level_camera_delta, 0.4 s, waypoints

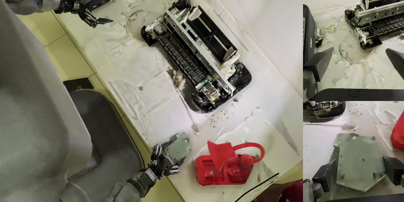R 98 1090 52, 62 58 54, 66 0 -75, 75. L -150 918 536, 79 58 20, 24 2 -97, 88. Camera 1103, 0 98 22, 100 0 0

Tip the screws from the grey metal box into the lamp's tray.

R495479497501500500514
